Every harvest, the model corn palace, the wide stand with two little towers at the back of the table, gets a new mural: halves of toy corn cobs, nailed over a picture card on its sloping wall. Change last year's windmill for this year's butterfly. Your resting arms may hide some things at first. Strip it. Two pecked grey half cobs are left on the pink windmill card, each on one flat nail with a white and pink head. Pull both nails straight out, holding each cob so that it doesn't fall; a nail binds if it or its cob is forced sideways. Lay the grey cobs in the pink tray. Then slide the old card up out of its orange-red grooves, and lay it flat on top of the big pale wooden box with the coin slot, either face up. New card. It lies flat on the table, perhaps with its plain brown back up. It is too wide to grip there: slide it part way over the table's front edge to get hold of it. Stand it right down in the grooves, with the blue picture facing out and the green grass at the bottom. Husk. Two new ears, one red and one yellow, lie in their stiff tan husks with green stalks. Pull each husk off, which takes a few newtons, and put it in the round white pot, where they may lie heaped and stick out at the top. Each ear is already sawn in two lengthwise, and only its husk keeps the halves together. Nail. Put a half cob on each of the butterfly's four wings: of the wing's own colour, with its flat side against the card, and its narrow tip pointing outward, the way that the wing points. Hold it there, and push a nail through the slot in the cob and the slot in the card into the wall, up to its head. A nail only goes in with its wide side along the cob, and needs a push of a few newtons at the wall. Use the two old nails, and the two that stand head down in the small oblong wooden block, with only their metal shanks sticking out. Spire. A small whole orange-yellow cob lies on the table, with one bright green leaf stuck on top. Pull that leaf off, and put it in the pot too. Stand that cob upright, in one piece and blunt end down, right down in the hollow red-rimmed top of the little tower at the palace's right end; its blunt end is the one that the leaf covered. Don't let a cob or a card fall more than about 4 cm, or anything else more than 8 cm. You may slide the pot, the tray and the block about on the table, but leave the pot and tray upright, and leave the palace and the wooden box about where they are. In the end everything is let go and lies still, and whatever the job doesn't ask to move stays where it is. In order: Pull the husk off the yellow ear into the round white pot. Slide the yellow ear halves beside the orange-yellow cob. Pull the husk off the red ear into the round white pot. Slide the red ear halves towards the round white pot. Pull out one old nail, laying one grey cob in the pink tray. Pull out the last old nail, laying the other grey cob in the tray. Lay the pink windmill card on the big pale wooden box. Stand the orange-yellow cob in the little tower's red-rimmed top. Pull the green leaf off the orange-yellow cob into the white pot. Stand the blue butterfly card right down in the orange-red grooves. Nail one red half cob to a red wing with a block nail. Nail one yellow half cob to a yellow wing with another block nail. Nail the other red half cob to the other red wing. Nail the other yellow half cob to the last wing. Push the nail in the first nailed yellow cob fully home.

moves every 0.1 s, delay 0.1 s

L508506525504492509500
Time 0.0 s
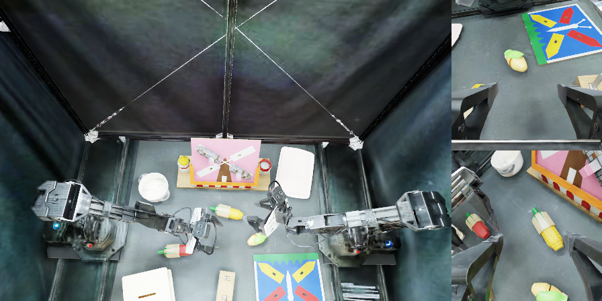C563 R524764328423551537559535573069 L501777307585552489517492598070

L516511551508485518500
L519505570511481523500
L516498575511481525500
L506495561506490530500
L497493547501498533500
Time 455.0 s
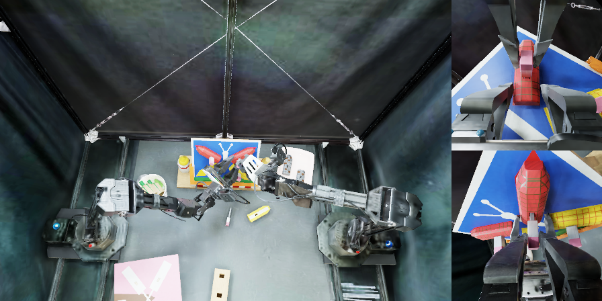C563 R515755369454564561556575464012 L514759375564486575442426535031

R510503521502504498490
R511502522502505498490
R509502519501504499490
R507501516501503499490
R505501513
R504501511500502500490
R502500509
R503500510
R503501510
R503501510
R503501510
R503501510
R503501509
R503500510
R503501510
R503501510
R503500509
R503501509
R503500509
R503501509
R503500510
R503501509
R502499506 L501499499500501499514
R502497504 L500499499500501500511
R501497501500501500490 L501499499500501500508
R500495498 L499499500
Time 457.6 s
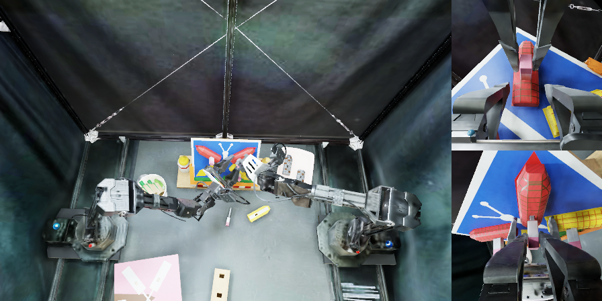C563 R515756369454564562557574465012 L515760374565486575443426536041

R500494496
R499494495 L499499501
R500495496 L499498501
R499494496 L498499501
R500495497 L498498500
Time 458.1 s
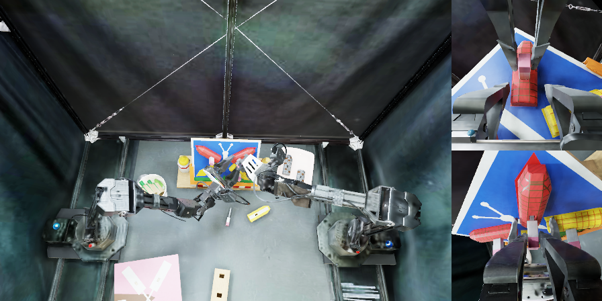C563 R515756369455564562557574465012 L515760374565486575443426536041

R499494497 L498498501
R499495496 L499499501
R500495496 L498498500
R500495496 L498498501
R499495496 L498498501
R499495496 L498498501
R500495496 L498499501
R499495496 L498498501
R499495497 L498499501
R499495497 L498499501
R499496496
R499496497 L498499501
R499495497 L498499501
R499494496
R499496497
R499495496
R499495497 L498499501
R499495496
R500496500
R502496503499501501490 L498499501
R503498504 L498499501
R502498504 L499499501
R502498506
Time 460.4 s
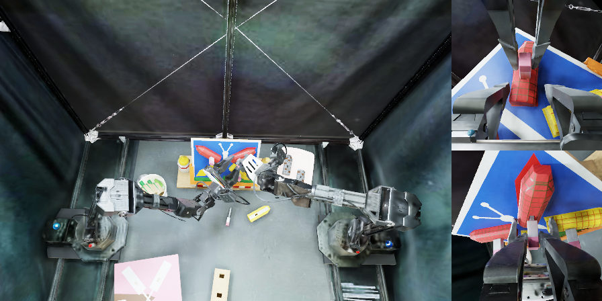C563 R515755369455565562557574464011 L515759374565486575443426536041

R502499507
R503500508
R504500509501502500490
R505500511
R506501512
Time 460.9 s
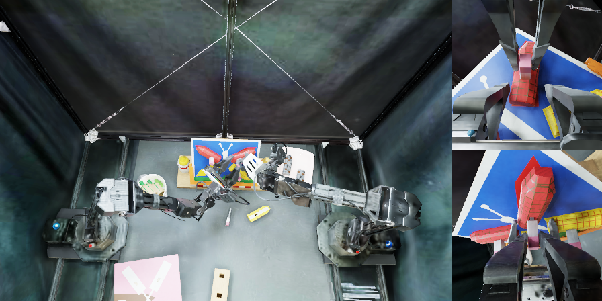C563 R515756370455565562557574464012 L515759374565486575443426536041

R507499513501502499490
R507500513501503498490
R507499512501503499490
R507499512501503499490
R505499509501502499490
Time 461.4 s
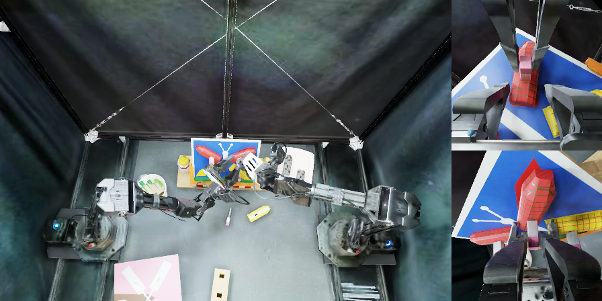C563 R515756370455565562557574464012 L515759374565486575443426536041

R503499507501501500490
R502498504
R501498502500500500490
R500498500
R499498500
R499497500
R499498500
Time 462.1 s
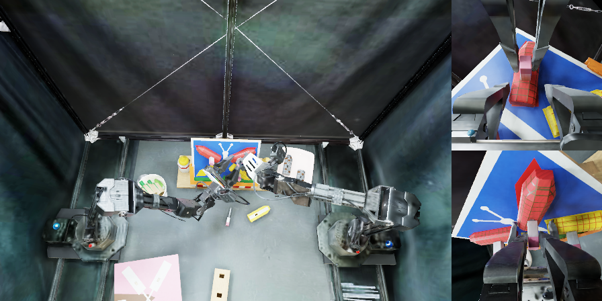C563 R515756371455565562557574464012 L515759374565486575443426536041

R499497501
hold
R500497501
hold
R499498500
R499498500
hold
R500497501
R500498501
R500497501
R499498500
R499497498
R498495495500499501490
R499496496
R499496495
R499496495
R499496495
R499496495
R499496495
R499496495
R499496495
R499496495
R499496495
R499496495
R499496495
R499496495
R499496495
R499496495
R499496495
R498495495
R499496495
R500496498
R502496502500501501490
R502497503
R503497503
R503498504
R502498504
R502498505
R503498506
R504499508501502500490
R506499510
R506499510
R506499512502502499490
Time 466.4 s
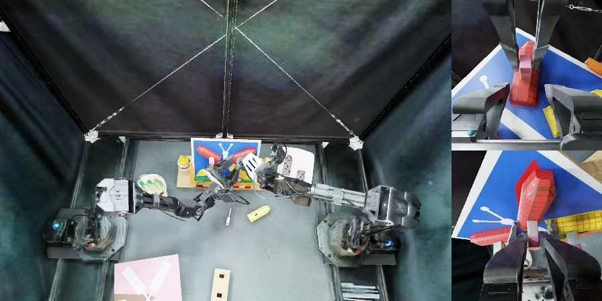C563 R515756371455565562557574463012 L515759374565486575443426536041

R507499512
R507500511
R505499509501502500490
R503498506501501500490
R502499504501500500490
R500498502
R499499500500499501490
hold
hold
hold
R500498501
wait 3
R500498498500500500527
R500496495500500500527
R500497496500500500521
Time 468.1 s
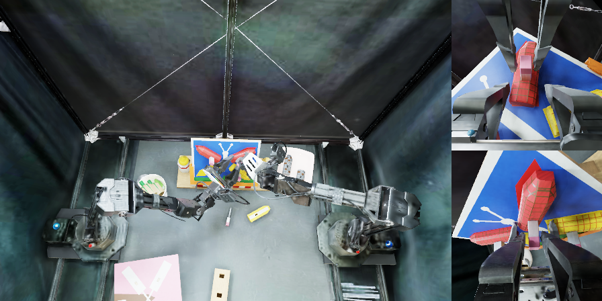C563 R515756371455565562557574464025 L515759374565486575443426536041

R500497497
R499499497
R498499497
R499499497
R498499497
R499499498
R499499498
R498499497
R499500498
R499499498
R499500498
R499499498
R499499498
R499500498
hold
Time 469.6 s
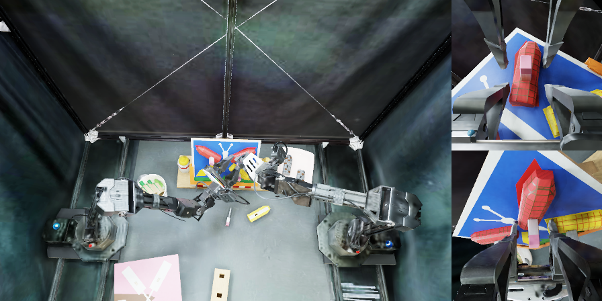C563 R516755370455565562557574464037 L515759374565486575443426536041

hold
R506490490500500500516 L496496487500500500513
R512482482500500500516 L493493474500500500513
R517477474499500500509 L489490463500500500507
R520480472497502499500 L489490456
R524507467487507493500 L489489447506503504500
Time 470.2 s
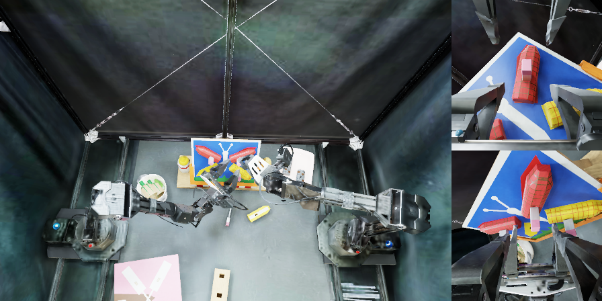C563 R519749365455564562556574464053 L513758369564486576442426535053

R526532464476511487500 L488488441512505509500
R522551461469513484500 L492486432521508514500
R517557461467514483500 L497482428527510516500
R512562458466514482500 L499481429531510516500
R510563457466514482500 L499481429533511515500
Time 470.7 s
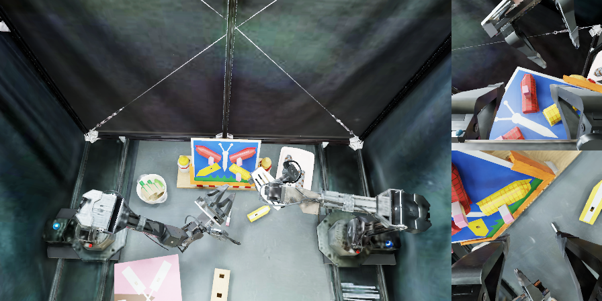C563 R529761349475588542559548434053 L510753343572480566458412520053

R506561461470513485500 L497481430535510513500
R504559466473512487500 L494482430535510511500
R502552478482508491500 L489481428535509508500
R502547487489504494500 L484481426535509506500
R503542495495502496500 L488488451523506503500
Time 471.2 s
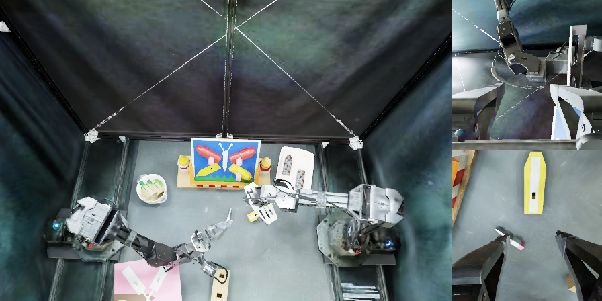C563 R531787333499600503552503415053 L508744310586466539478408468053

R503540498497502497500 L493495476510504501500
R503527499498502498500 L497500495
R504515499 L498501500
R505508500 L498501500
R505506501
